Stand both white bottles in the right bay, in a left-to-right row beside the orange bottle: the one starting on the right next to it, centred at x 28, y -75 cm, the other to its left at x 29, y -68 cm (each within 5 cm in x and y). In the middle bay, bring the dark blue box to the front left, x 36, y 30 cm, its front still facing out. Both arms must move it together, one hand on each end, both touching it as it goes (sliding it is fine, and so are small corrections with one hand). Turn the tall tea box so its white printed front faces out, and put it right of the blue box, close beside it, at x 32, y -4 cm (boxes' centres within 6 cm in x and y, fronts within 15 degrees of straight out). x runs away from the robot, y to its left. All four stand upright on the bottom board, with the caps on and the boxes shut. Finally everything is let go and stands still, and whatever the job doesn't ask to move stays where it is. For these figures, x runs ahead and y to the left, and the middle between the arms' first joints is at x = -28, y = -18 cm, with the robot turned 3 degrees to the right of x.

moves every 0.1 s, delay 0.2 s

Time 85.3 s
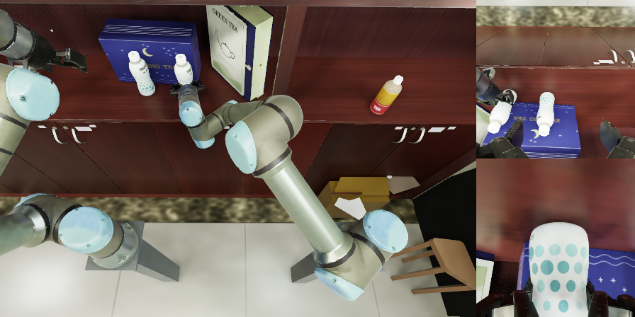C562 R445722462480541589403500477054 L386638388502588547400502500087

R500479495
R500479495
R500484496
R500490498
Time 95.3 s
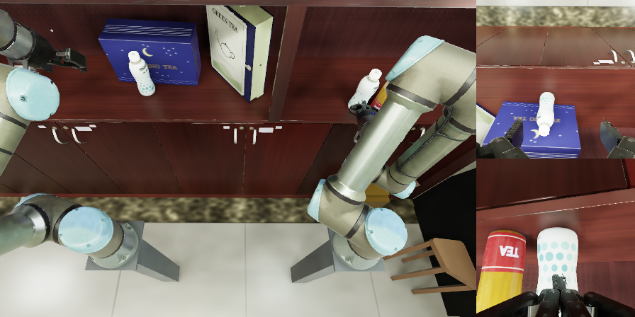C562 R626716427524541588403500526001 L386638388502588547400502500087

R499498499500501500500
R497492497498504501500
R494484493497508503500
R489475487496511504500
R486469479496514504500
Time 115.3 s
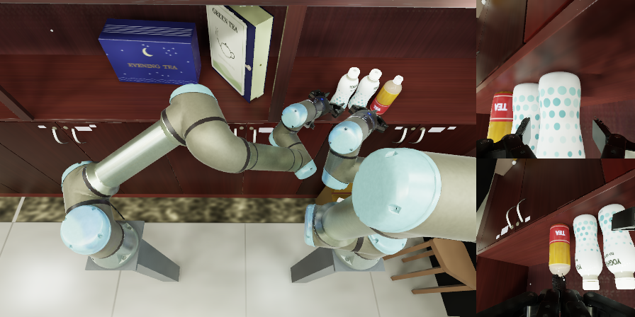C562 R615686392560547564427500568000 L600717433569541560434500576072

L500497500
L500498500
hold
hold
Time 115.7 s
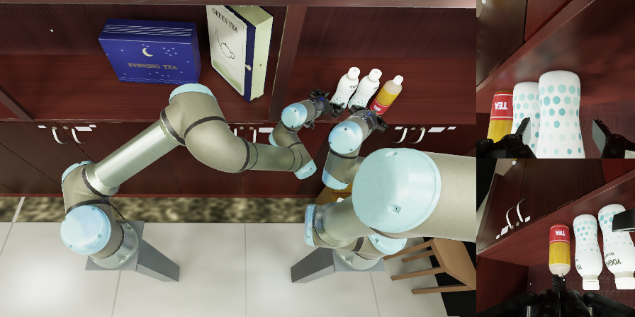C562 R615686392560547564427500568000 L600717433569541560434500576072

hold
L499499498
L494499494499501500500
L487498487498501501500
L479497479496502501500
L471495472495503501500
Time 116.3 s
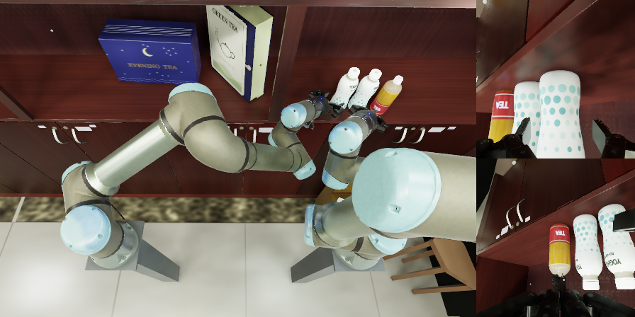C562 R615686392560547564427500568000 L599716432569541559435501576072

L463495465494504500500
L455495460493504501500
L447496456492503501500
L440495453492504502500
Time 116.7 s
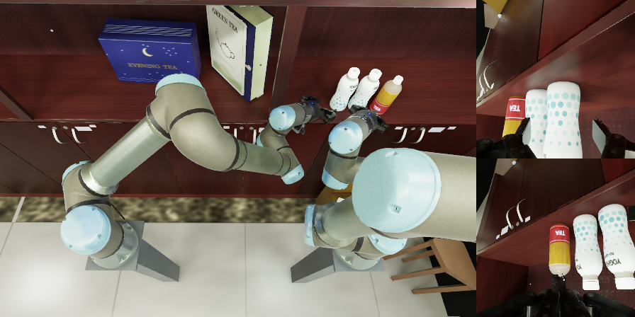C562 R615686392560547564427500568000 L588715421571545554438505578072

L434495451492504501500
L429496450492504501500
L426497450491503501500
L425498451491503502500
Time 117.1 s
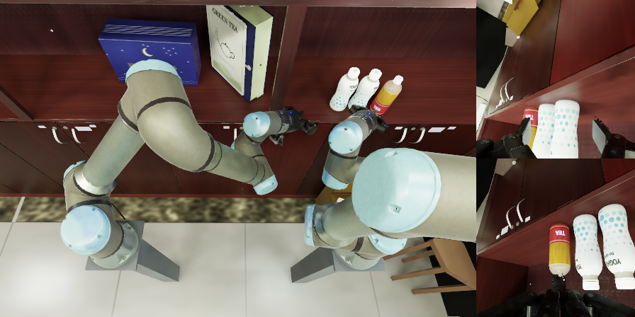C562 R615686392560547564427500568000 L563713401573552545442513580072

L427499454492503502500
L432500458493503502500
L439501464494502501500
L448501470495502501500
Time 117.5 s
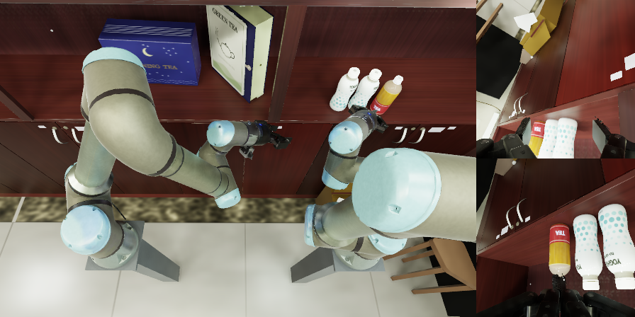C562 R615686392560547564427500568000 L537713383573558536444520581072

L460501477496501501500
L475501486
L489500493
L498501499
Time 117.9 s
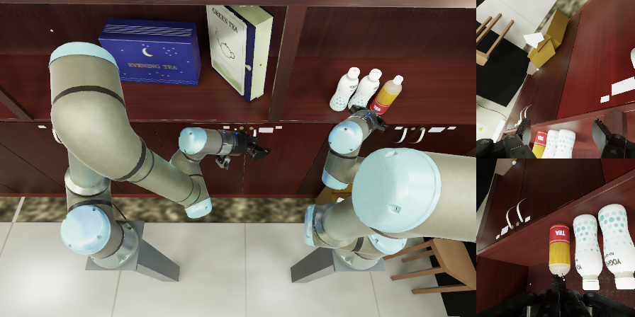C562 R615686392560547564427500568000 L522713374573561532445524580072

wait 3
L499501503
L496503512
L491505525501499501500
L484507539501499502500
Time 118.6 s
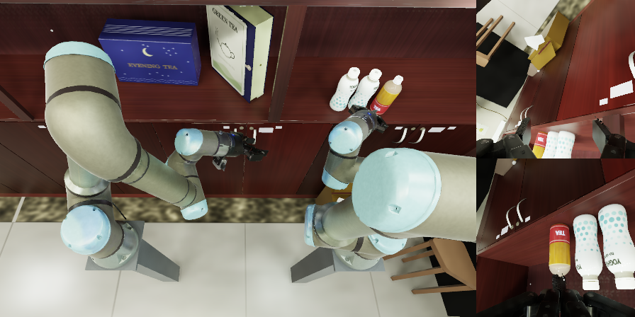C562 R615686392560547564427500568000 L521713374573561532445524580072

L476508551502498503500
L468510562502498503500
L459512571502497503500
L449512577502497502500
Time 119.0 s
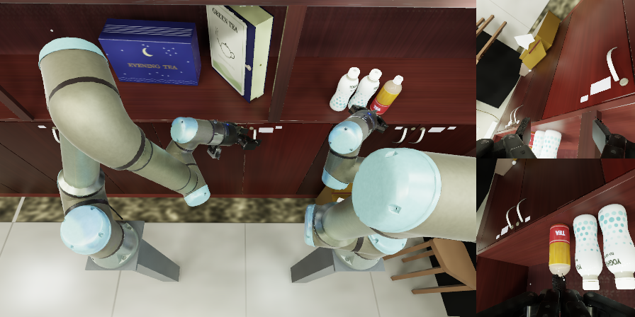C562 R615686392560547564427500568000 L513716391571562534443521579072

L437512582503497502500
L426511583503497501500
L414511583504496501500
L403510579504495500500
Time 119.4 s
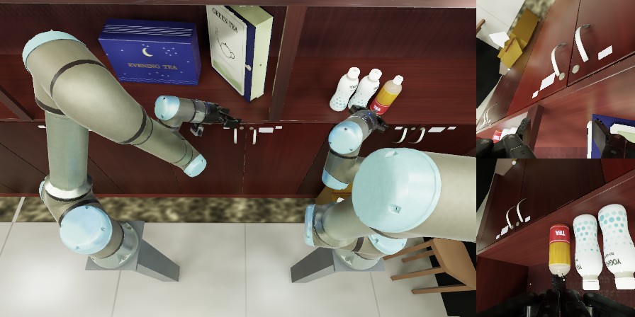C562 R615686392560547564427500568000 L491720419568562539440517578072

L393510574505495499500
L386508566505495499500
L380507556506495498500
L378505546507495498500
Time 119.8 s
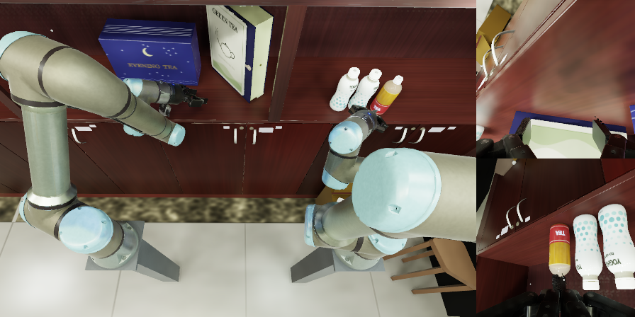C562 R615686392560547564427500568000 L453723445566559547435513575072

L377504535508495498500
L382502525508495499500
L389501515508495499500
L399501507507495499500
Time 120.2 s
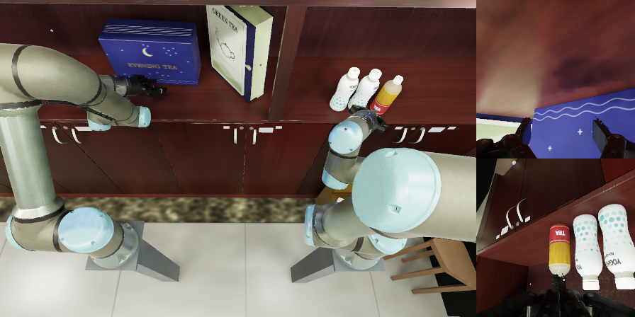C562 R615686392560547564427500568000 L409724458563553556431507572072

L411501501507495499500
L427501498506496499500
L446500497505497500500
L468500497503498500500
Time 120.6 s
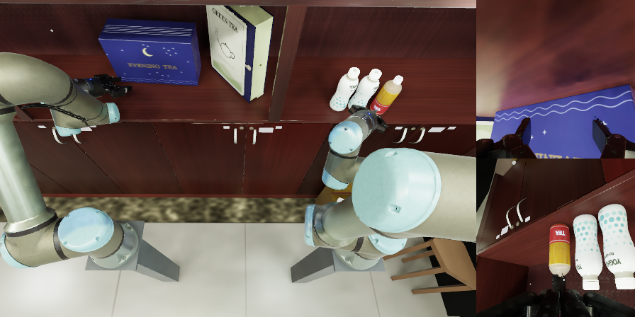C562 R615686392560547564427500568000 L378724459561548564427502568072

L486501498
L497501499
hold
hold
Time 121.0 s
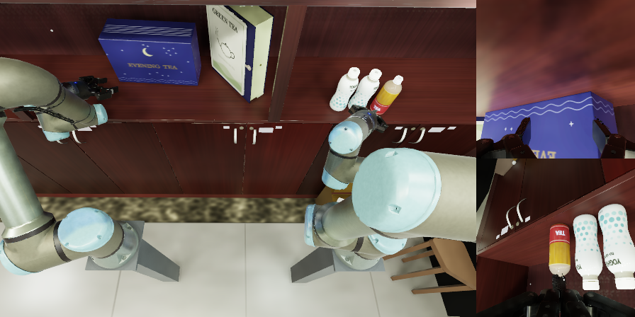C562 R615686392560547564427500568000 L367724457559545567425500566072

hold
R496500503
R485501511500498500500
R468501523499495501500
R449502533498492502500
R432502538498490502500
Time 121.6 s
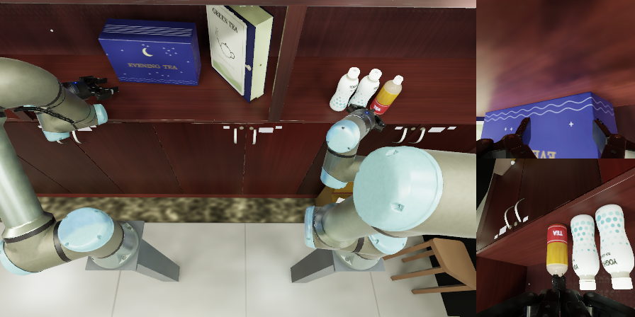C562 R610686395558548566425500566000 L367724457559545567425500566072

R415503538498489501500
R402503533498488500500
R392503525498487500500
R390503515499487499500
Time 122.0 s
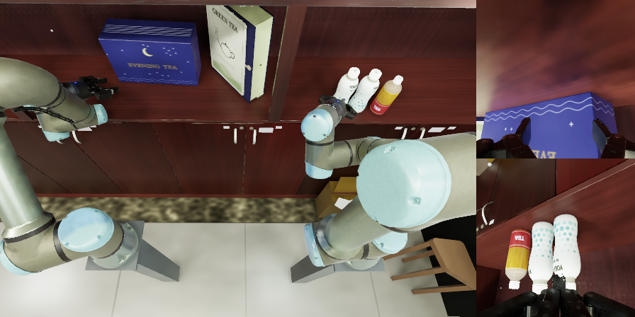C562 R582687407549551571417500556000 L367724457559545567425500566072

R393503505500488498500
R406502497501489498500
R425502493501491499500
R452501494501494499500
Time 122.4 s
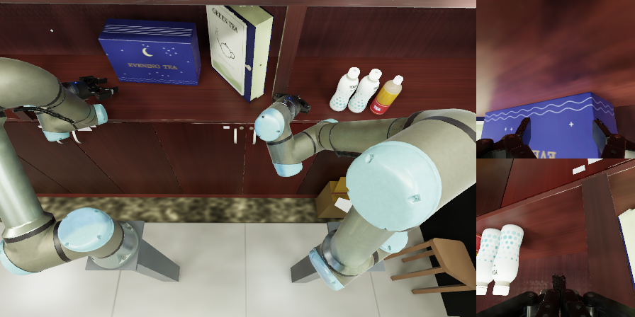C562 R548687410539550577410502544000 L367724457559545567425500566072

R478501497
R495501499
hold
hold
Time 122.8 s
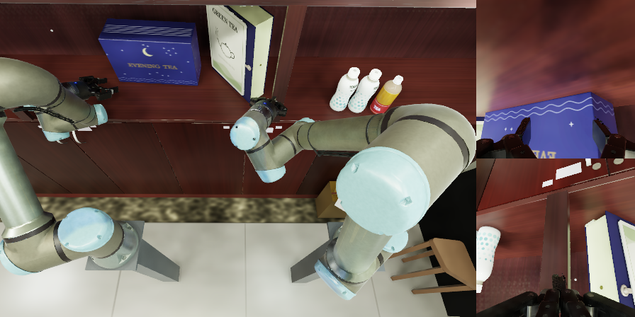C562 R532688407534549580408503538000 L367724457559545567425500566072

hold
R495502505
R481504518499497501500
R460508537499493501500
R440515554499489502500
R426523567500487502500
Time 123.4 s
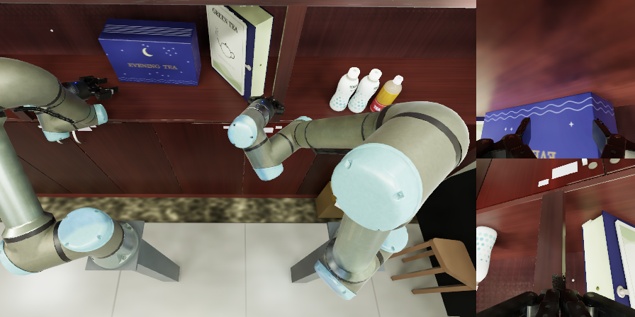C562 R528689411533550580407502536000 L367724457559545567425500566072

R416531574501485502500
R412538575502483501500
R412545571503482500500
R417548564503483500500
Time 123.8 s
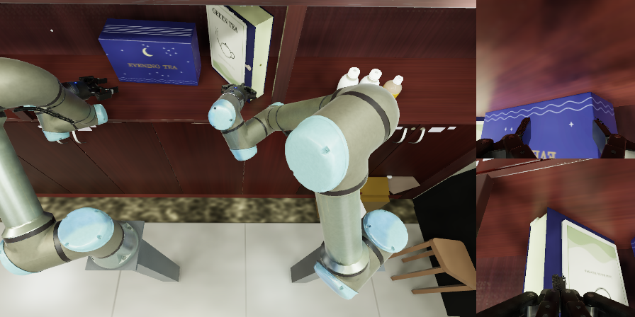C562 R501697434518550585402500520000 L367724457559545567425500566072

R426549554504484500500
R440544542504486500500
R455537529504489499500
R472523517502493499500
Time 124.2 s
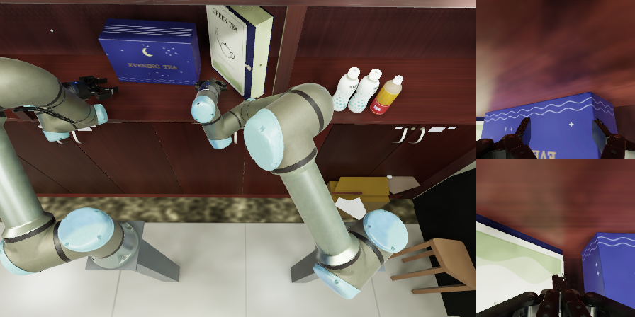C562 R469716457497546589400499497000 L367724457559545567425500566072

R487511507501497500500
R496502501
hold
hold
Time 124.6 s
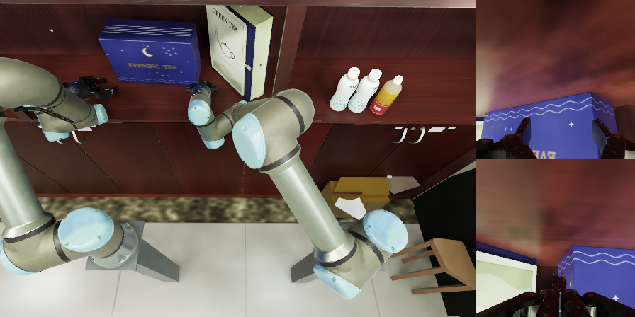C562 R462722461492544590400500492000 L367724457559545567425500566072

hold
R499500504 L500501506
R499501508 L501502512
R499502512 L501502517
R500503512 L502502517
R499502512 L501502517
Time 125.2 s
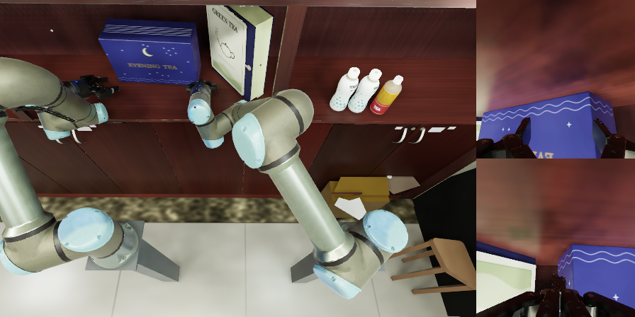C562 R462722463492544590400500492000 L367724460559545567425500566072

R499502511 L502502517
R499502511 L501502516
R500503511 L502501516
R500503511 L501502516
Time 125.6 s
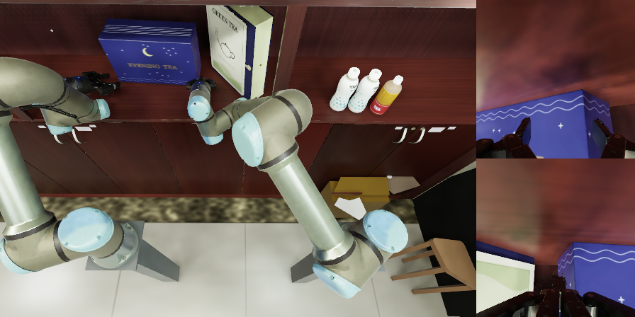C562 R461722467492544590400500492000 L368725466559545567425500566072

R500502511 L501501516
R499502510 L501502515
R499502509 L501501513
R499502508 L501502512
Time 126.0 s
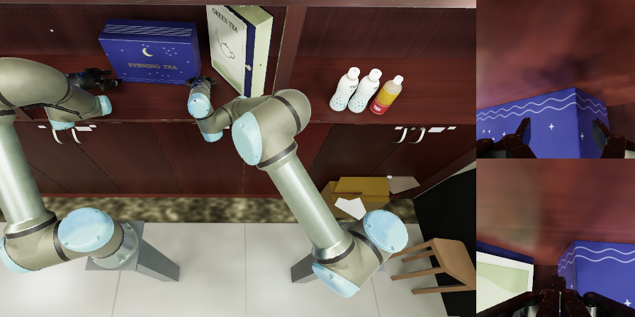C562 R461723471492544590400500492000 L368725471559545567425500566072

R500502507 L501501511
R500502507 L501501510
R500502506 L501501509
R500501505 L500501508
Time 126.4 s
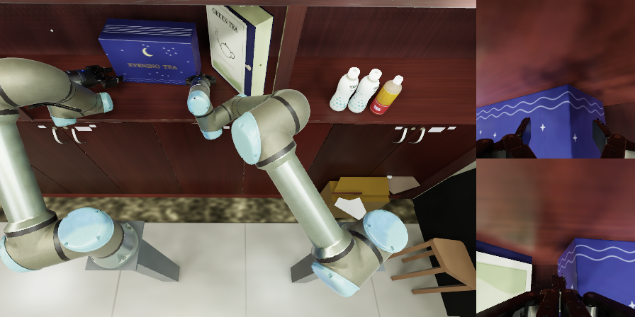C562 R460723474492544590400500492000 L368726476559545567425500566072

R499501503 L503501505
R498501502 L504500503
R497501501 L506500501
R497500500 L504500501
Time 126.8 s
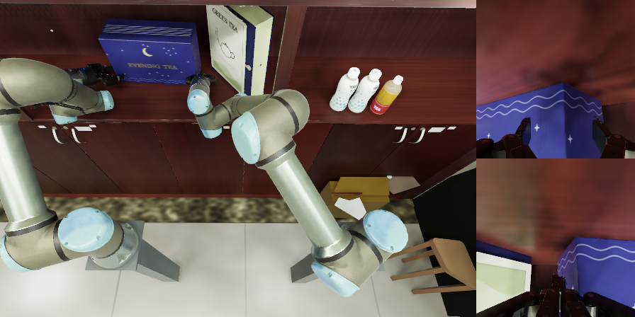C562 R460724475492544590400500492000 L369726478559545567425500566072

R497500499 L504500501
R497500499 L504500501
R497501499 L504500501
R497501499 L504500500
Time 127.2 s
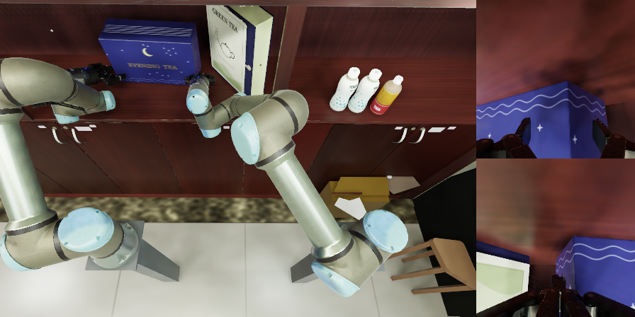C562 R459723475492544590400500491000 L371726478559545567425500566072

R498501500 L503500500
R498500500 L503500500
R498500500 L502500501
R498501499 L502500501
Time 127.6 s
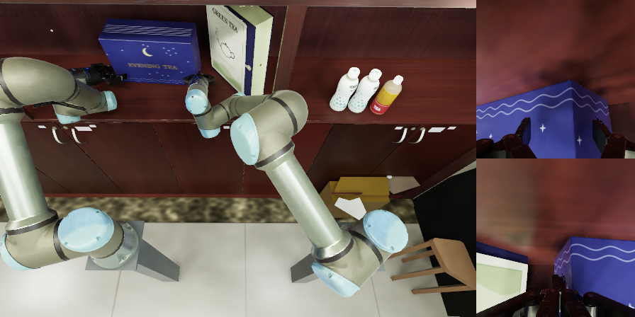C562 R459724475492544590400500492000 L372726478559545567425500566072

R497501499 L503500501
R497501499 L503500501
R497500499 L503500501
R497500499 L503500500
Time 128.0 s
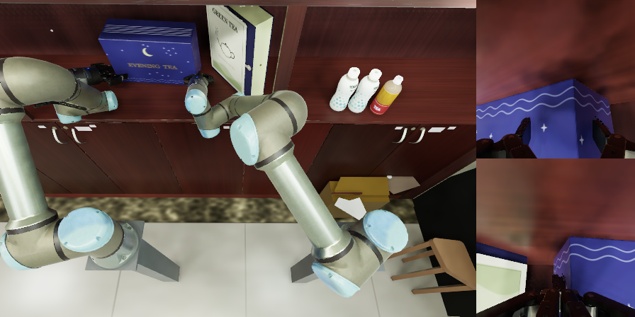C562 R458724475492544590400500492000 L373726479559545567425500566072

R497500499 L503500500
R497500499 L503500500
R497500499 L502500500
R497500499
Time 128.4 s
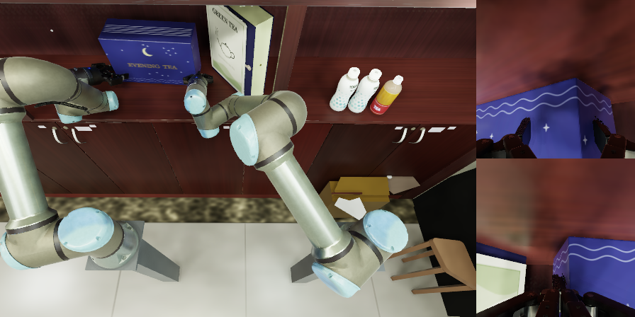C562 R458724475493544590400500492000 L373726479559545567425500566072

R498500499
R498500499
R498500499
R498500499
R498500499
R498500499
R498500499
R498500499
R498500499
R498500499
R498500499
R494500495 L498500495
R490500492 L494500491
R486500488 L490499487
R485500488500499500500 L490498488
R486500488 L490497487500500500500
R486500489500498500500 L490497488
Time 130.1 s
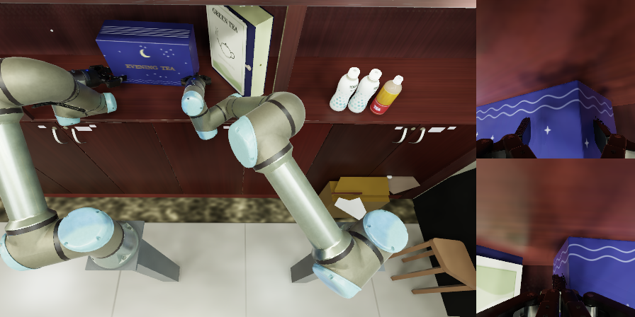C562 R455724472493544590400500492000 L370727475559546567425500566073

R487500489 L491497488
R487500489 L491497489500499500500
R487500488 L491497488
R486500488 L490497488
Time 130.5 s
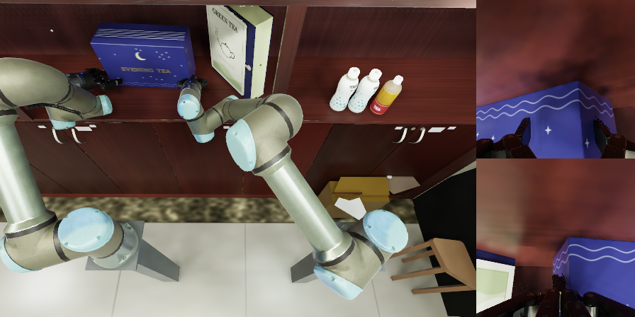C562 R451724468492544590400500491000 L367727471558546567424500565073

R486499488500498500500 L490497488
R486499488 L490497487
R486499488 L490497487501500499500
R486499488 L490497488
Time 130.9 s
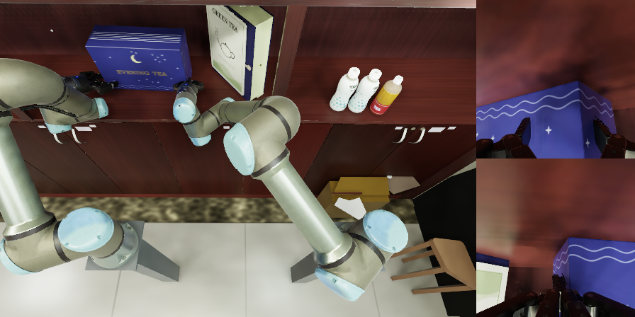C562 R448724465491544589401500490000 L363727467557546568424500565073

R487498489 L491497489
R487499489 L491498488500500500500
R486499489500498500500 L490497488
R486499489 L490497488500499500500
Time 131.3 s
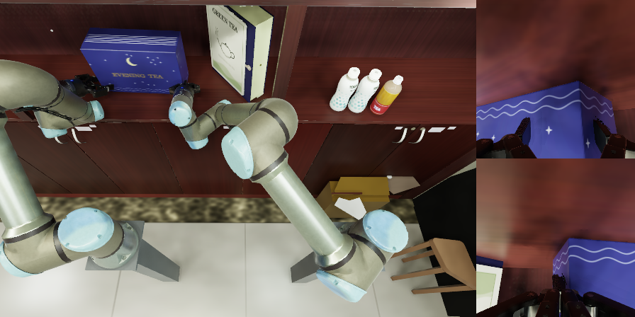C562 R444724461491544589401500489000 L360726463557546568423500564073

R486499488 L490497488
R486499488 L490497487
R487499489 L491497488
R487500489 L491498488
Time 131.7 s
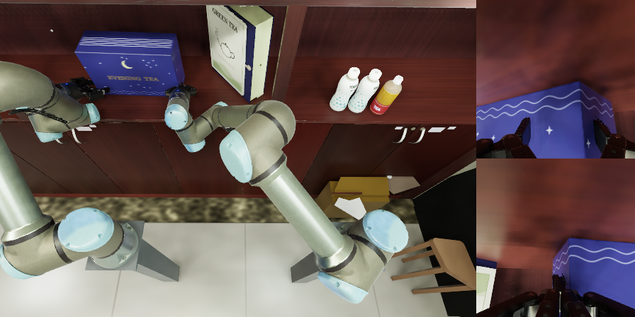C562 R439724457489544589401501488000 L355726457556546569422501563073

R487500488500499501500 L491498489501499500500
R486500488 L490497488
R486499488500498500500 L490497488
R486499488 L490497488
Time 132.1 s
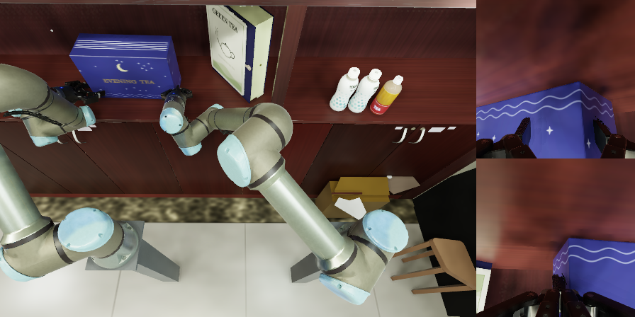C562 R436724454489544589401500488000 L352727454556546569422500562073

R486499488 L490497488
R487499489 L491497488
R487499489 L491497488500500500500
R487500489500498501500 L491498488
